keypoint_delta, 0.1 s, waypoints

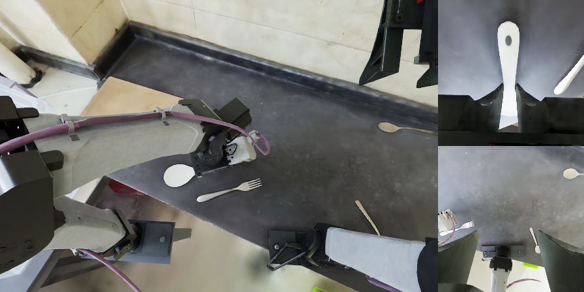R 268 249 220, 3 89 45, 100 1 -8, 87. L -67 532 157, 3 100 2, 24 1 -97, 18. Camera 548, -3 92 39, 100 4 0

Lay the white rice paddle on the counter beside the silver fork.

R500500500 L499503493503500473488499526
